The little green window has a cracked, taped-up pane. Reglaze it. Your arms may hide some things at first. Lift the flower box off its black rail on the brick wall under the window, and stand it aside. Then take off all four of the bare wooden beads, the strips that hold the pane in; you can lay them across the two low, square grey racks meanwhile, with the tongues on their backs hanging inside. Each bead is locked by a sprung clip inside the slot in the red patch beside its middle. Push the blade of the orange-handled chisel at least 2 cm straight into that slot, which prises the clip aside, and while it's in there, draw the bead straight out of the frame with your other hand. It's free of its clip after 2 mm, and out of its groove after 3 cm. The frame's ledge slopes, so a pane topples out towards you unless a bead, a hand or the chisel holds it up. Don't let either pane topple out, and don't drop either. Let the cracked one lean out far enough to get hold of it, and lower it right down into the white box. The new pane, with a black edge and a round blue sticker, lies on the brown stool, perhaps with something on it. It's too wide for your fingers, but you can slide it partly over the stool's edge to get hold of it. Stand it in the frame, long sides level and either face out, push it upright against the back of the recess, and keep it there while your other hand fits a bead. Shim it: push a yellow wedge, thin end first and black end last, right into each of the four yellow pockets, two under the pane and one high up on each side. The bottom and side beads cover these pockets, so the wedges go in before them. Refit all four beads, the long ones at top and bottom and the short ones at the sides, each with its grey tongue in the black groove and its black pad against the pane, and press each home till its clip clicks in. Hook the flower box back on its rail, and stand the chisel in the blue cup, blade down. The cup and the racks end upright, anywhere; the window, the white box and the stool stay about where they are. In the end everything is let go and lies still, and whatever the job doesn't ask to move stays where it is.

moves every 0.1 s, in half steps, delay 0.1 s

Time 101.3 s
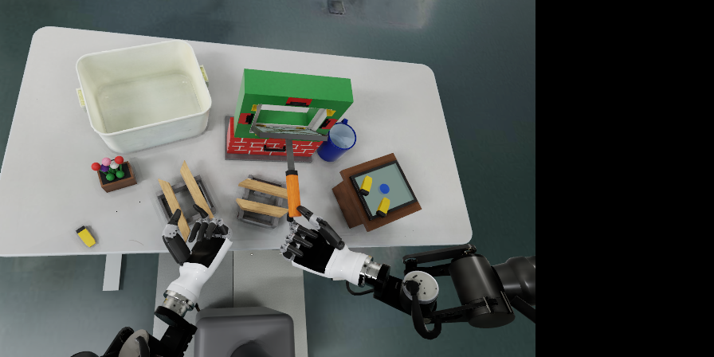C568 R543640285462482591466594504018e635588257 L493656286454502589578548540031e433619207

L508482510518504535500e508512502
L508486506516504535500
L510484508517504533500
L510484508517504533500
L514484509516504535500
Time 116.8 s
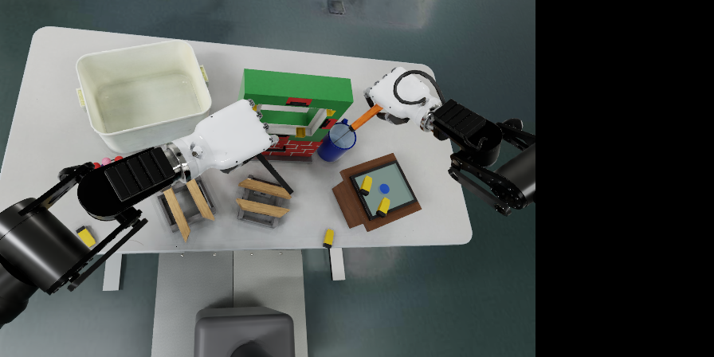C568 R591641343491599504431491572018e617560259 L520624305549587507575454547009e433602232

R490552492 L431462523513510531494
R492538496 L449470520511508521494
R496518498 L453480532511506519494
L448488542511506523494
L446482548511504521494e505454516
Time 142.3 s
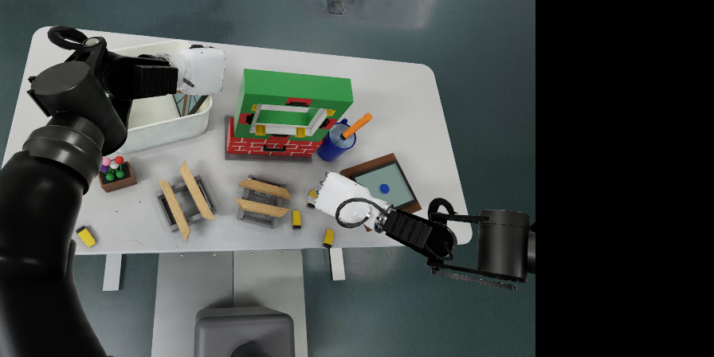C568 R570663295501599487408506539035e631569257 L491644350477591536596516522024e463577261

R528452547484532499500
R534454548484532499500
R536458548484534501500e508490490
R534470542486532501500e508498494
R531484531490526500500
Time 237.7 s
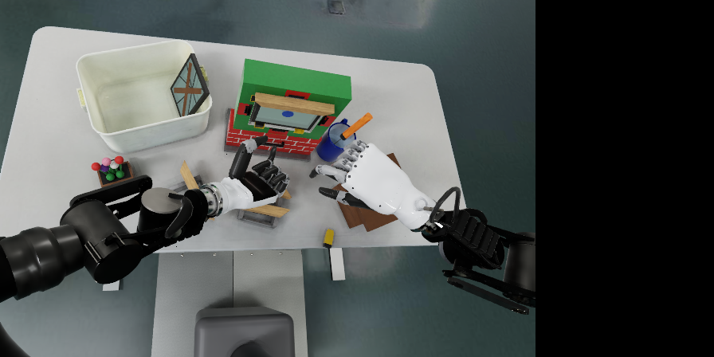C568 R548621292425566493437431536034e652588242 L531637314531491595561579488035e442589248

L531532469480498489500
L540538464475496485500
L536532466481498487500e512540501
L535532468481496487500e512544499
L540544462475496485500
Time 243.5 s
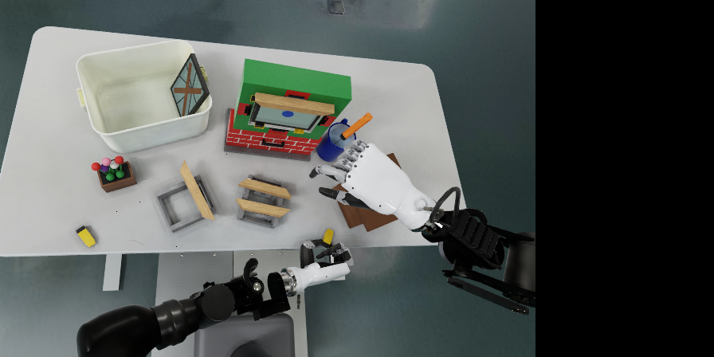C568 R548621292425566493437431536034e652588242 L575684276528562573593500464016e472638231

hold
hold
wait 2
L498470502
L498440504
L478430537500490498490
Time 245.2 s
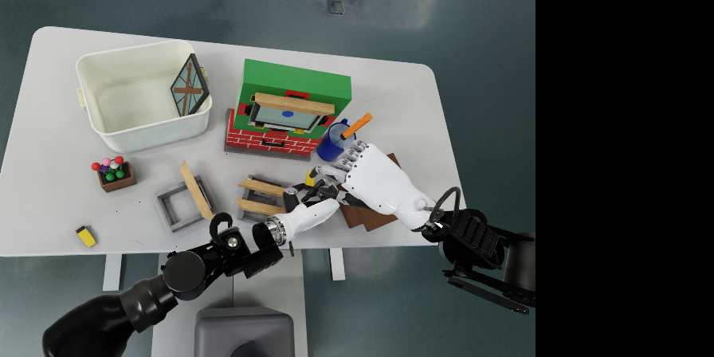C568 R548621292425566493437431536034e652588242 L556661305511563577599498487016e464634234

L476480543498490500490
L478482541500490500490
L483486533500492500490e514506499
L487488527500494500490e516510495
L495496516498496500490
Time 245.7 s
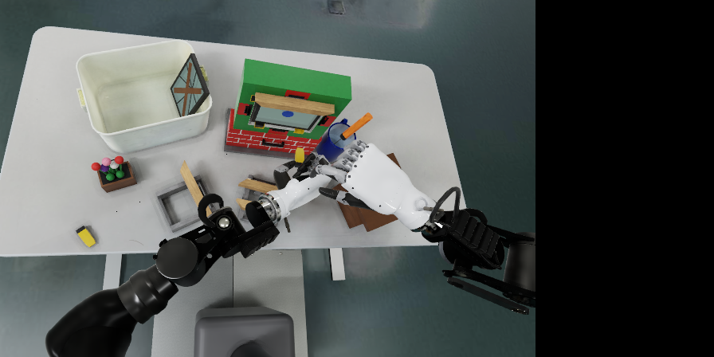C568 R548621292425566493437431536034e652588242 L550656315504564577600498496016e466634235

L493494514
L496496510
L500498510e510506496
L500500510502498500490e514506497
L506502506
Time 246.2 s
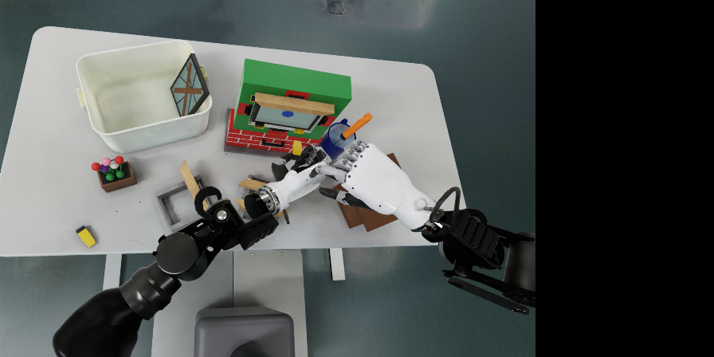C568 R548621292425566493437431536034e652588242 L549655318503564577600498498016e467635235

L504502508
L501498512502500500490
L501496512
L502498508
hold
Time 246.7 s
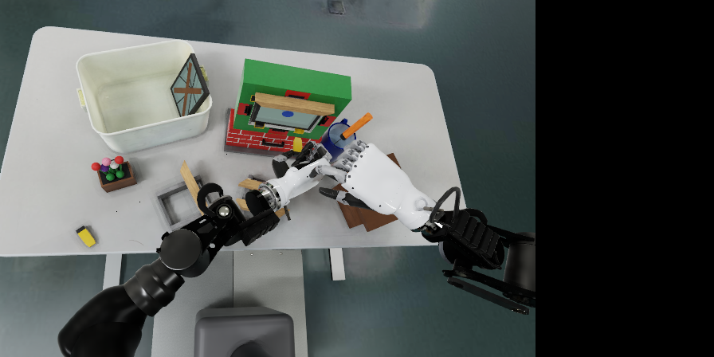C568 R548621292425566493437431536034e652588242 L549655321502563578600498498016e469635236

hold
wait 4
L500498506502500500490
L501496512
L501496520506498498490
L503496524508498498490
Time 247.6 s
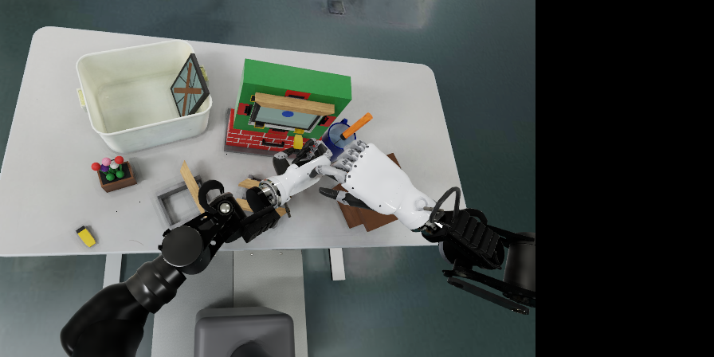C568 R548621292425566493437431536034e652588242 L549654323503562579600498498016e470634237

L501502522510500500490
L503500520512502501490
L501502516510500500490
L500502510
L500500508504500500490
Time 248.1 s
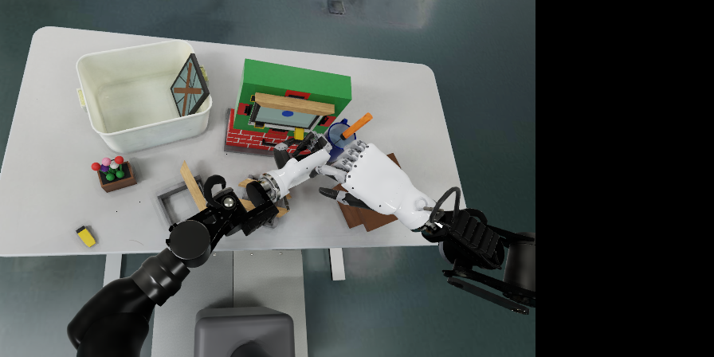C568 R548621292425566493437431536034e652588242 L550654328503554584600498499016e471634238

L500500508506500500490
L500500510506500500490
L500502510506500500490
L499500512506500500490e497488514
L500500508e493488514
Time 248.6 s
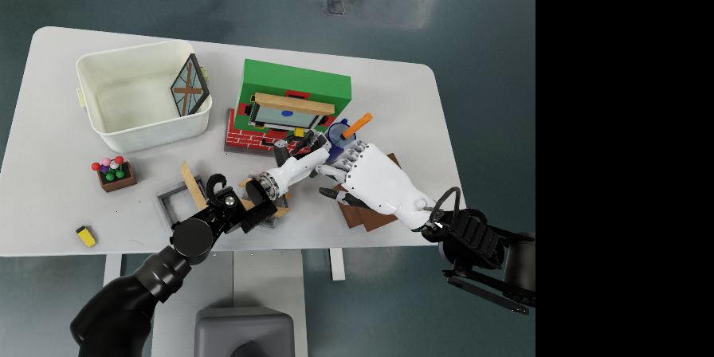C568 R548621292425566493437431536034e652588242 L550654330503550586600497498016e472633239

L498496506
L498498504
hold
hold
hold
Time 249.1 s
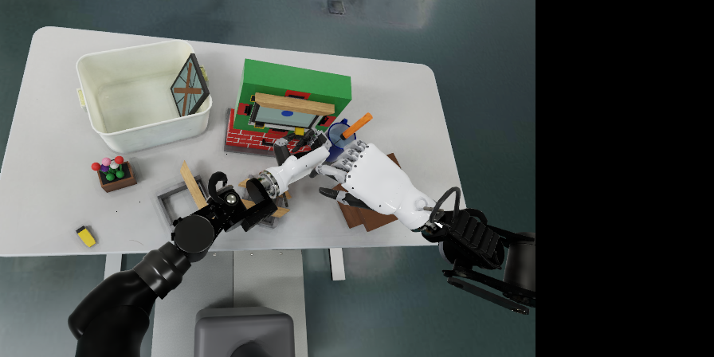C568 R548621292425566493437431536034e652588242 L550654331503549587600498498016e471632241

hold
L498500500500500500519
L498500500500500500519
L500500500502500500513
hold
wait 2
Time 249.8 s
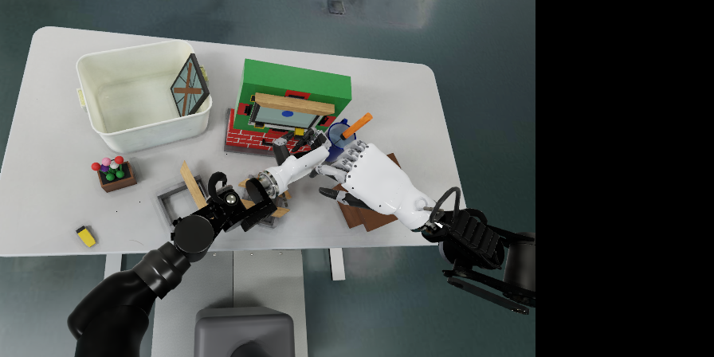C568 R548621292425566493437431536034e652588242 L550654331503549587600498498026e471632240

hold
L500500490
L499498482502498500500
L499496480504498498500
L499498484
L498500490
L496504494504498500500
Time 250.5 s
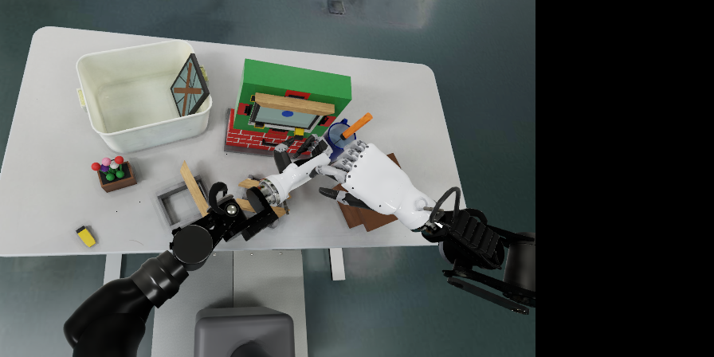C568 R548621292425566493437431536034e652588242 L550653327503547588600497499026e470633238

L498508496508498500500e494496502
L500512496508498500500e494496504
L494508502510496500500
L496504500506498500500
hold
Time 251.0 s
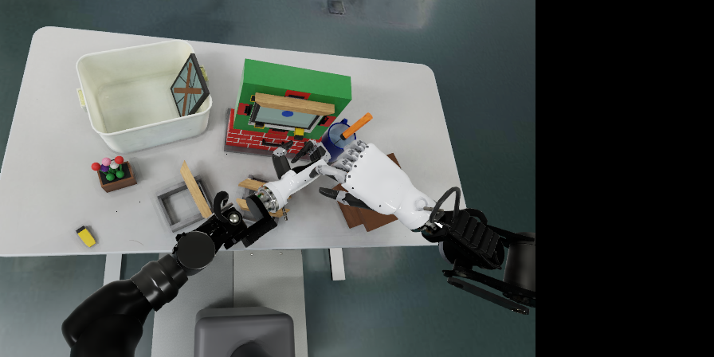C568 R548621292425566493437431536034e652588242 L550655326501541591600497501026e469633238

hold
hold
hold
L502500500500500500471
L502500502500498500471
L500500502500498500492
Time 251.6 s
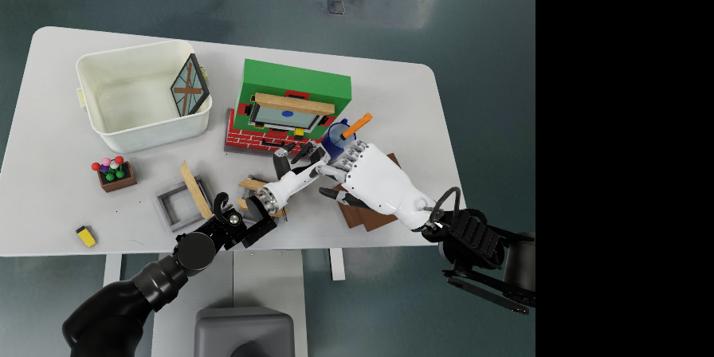C568 R548621292425566493437431536034e652588242 L550655326500541591600497501005e469634238

hold
L499498512
L501496520
L503494518e503486520
L503494516e501484520
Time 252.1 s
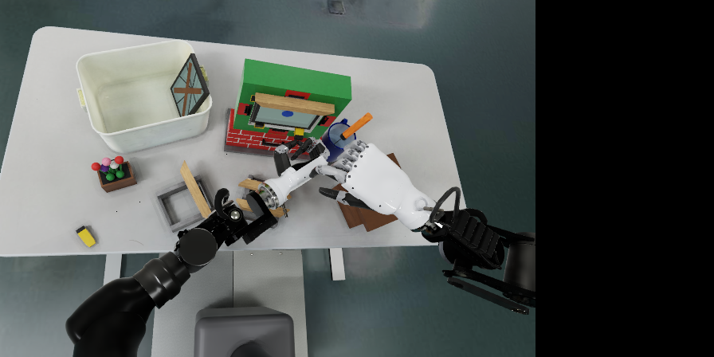C568 R548621292425566493437431536034e652588242 L550656328500542591600497501000e470633239

L497494520
L497494516
L501496512
L501496512
L501496512
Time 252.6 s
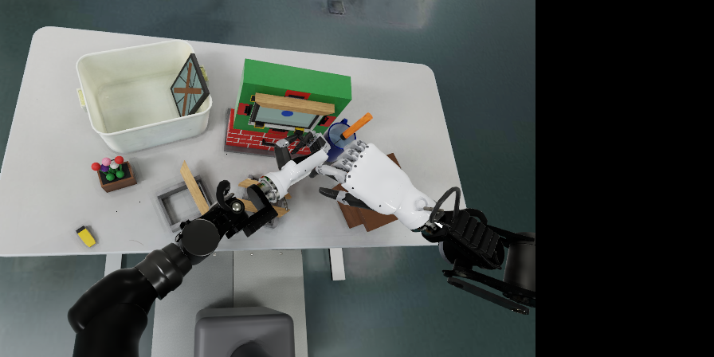C568 R548621292425566493437431536034e652588242 L550655331500542591600497501000e471631242

L501496512
L502496508
L502496502
hold
hold
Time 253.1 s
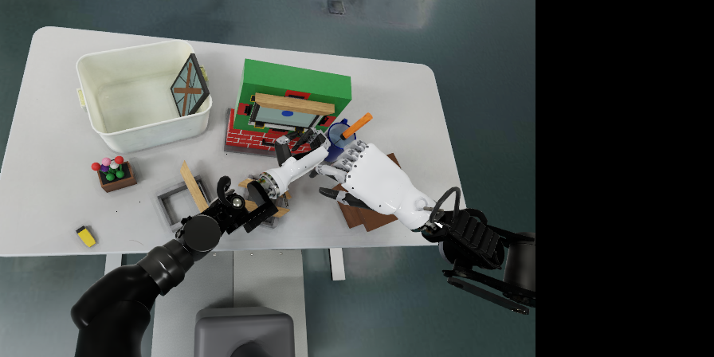C568 R548621292425566493437431536034e652588242 L550655333500542591600497501000e471630242

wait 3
L497502472500500500540
L492508444500500500540
L492516456498500500524
L470518465496496498507
L452518460496492496500
L438524453496490496500
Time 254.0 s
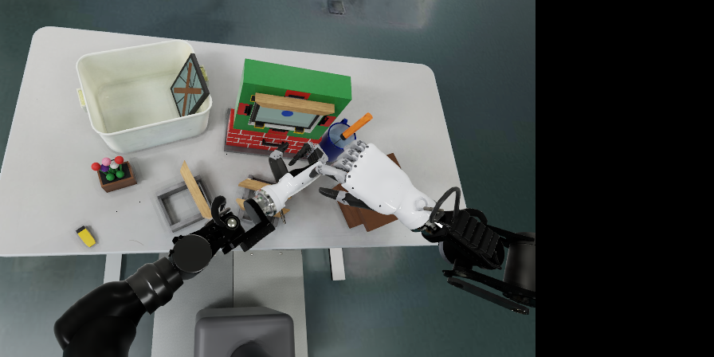C568 R548621292425566493437431536034e652588242 L547655324499542591600495503035e466633236

L455520466496494496500
L453518468496492498500
L444514463496490498500
L434518459496490498500
L449516472496492498500
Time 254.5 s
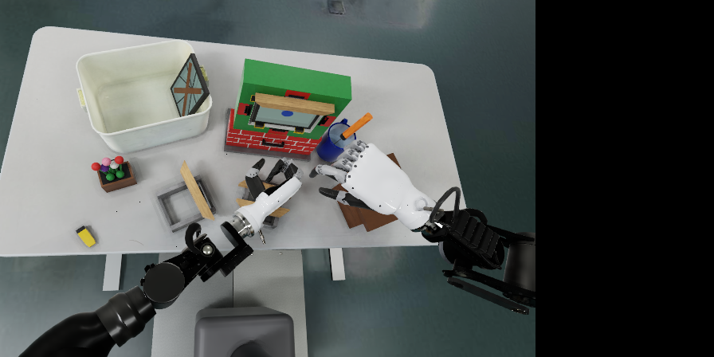C568 R548621292425566493437431536035e652588242 L534658315494544590599491511035e457635226

L449518472496492500500
L441514467496492498500
L432518463494490500500
L449516472496492500500e480498453
L451516470496492500500e482498451
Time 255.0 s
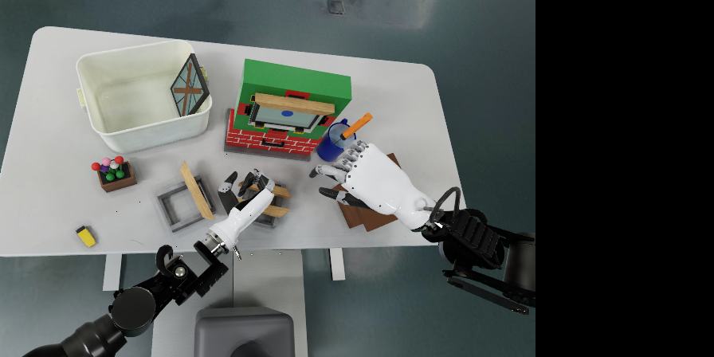C568 R548621292425566493437431536035e652588242 L520660308488546588598489519035e448633215

L446520462494492498500
L436520461492490500500
L451516472494492500500
L453514470496492500500
L443516465494490500500
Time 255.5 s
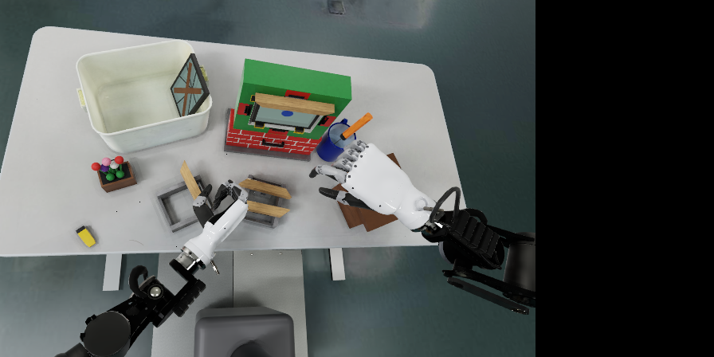C568 R548621292425566493437431536035e652588242 L507662301482549585596488527035e443630205

L434520459492490500500
L453516470494494500500e488486455
L455516468494492500500e494488456
L450520460492490498500
L438522457492488500500
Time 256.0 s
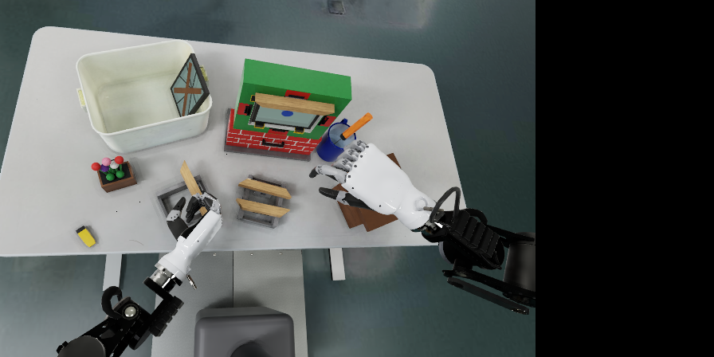C568 R548621292425566493437431536035e652588242 L494665294476553581593488536035e439626195

L455516468494492502500
L455516468494492502500
L443516465494490500500e500482452
L436522457492488502500e502480444
L462526460490492500500
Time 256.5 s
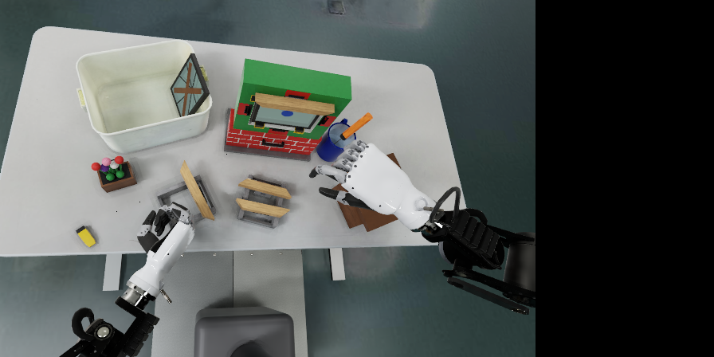C568 R548621292425566493437431536035e652588242 L479667287468555577589490545035e437620186

L462520464492492500500
L448516464492488500500
L440522457490488502500e508480454
L457518468492492502500e516492457
L462526460490492500500
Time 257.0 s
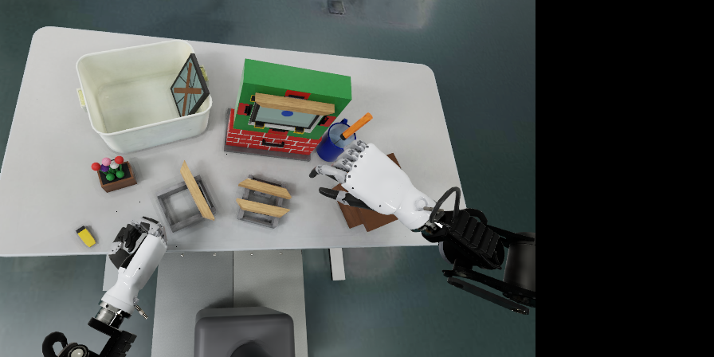C568 R548621292425566493437431536035e652588242 L466671279460559570584493554035e437616177

L450522460492490500500
L446522460492488500500e514486465
L459518468492492500500e522496463
L471520469492492498500
L473514473494494500500
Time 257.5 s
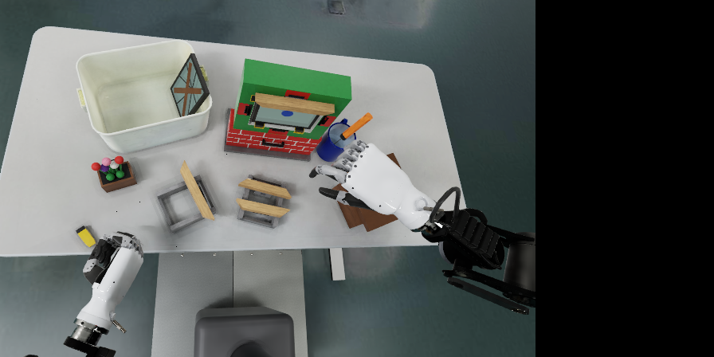C568 R548621292425566493437431536035e652588242 L455674271455563563579496561035e440613170

L477510479496496500500
L481508483496496500500e521504477
L485508485e527510473
L495512482
L493508488496498498500
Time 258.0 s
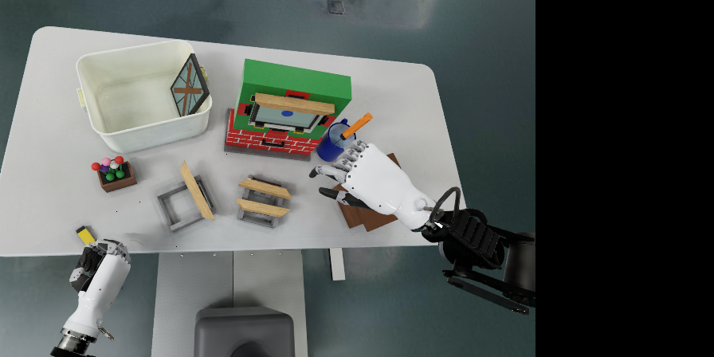C568 R548621292425566493437431536035e652588242 L449676268452564560577497564035e443613165

L492506492
L494504492498498500500e519508487
L492504492e523510483
L499508488
L498506492
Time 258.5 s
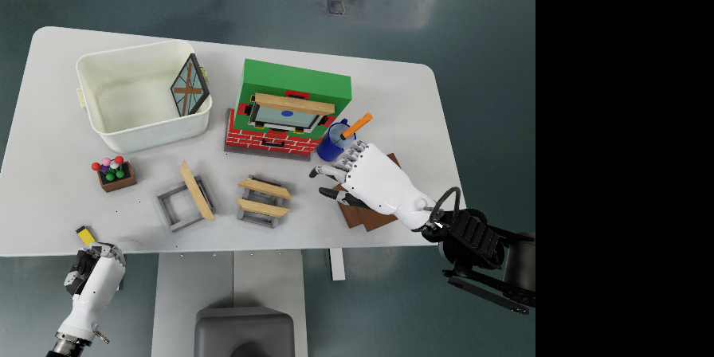C568 R548621292425566493437431536035e652588242 L447676266451565559576498565035e446614163

L500504496
L502504498
L502502498
hold
L502502498
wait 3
